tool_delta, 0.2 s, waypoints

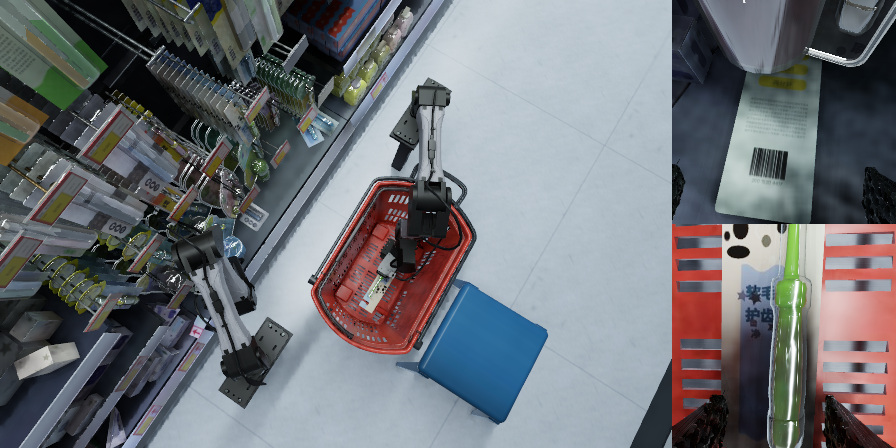R 197 1412 139, -13 94 -32, -84 7 53, 50. L -391 1254 56, -75 65 12, 16 0 99, 90. Camera 1488, 0 98 19, 100 0 0

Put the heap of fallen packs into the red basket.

R502494501504502500501 L494499506498498501501
